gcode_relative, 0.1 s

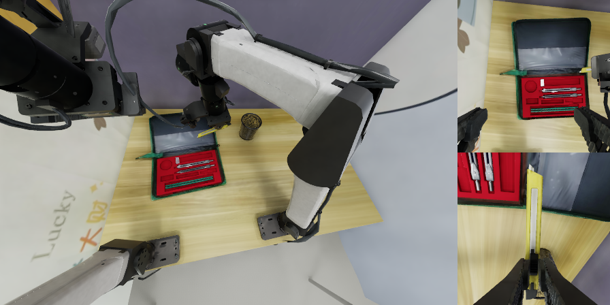R 346 -36 164, 12 -12 -99, 99 13 10, 7. L 276 178 317, 46 1 -89, 0 -100 0, 81. Camera 53 13 518, 44 -17 -88, -18 -98 9

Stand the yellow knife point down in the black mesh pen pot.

T1 G91 G1 X4.0 Y-11.9 Z5.5 A-2.7 B-0.9 C0.7 S1.7
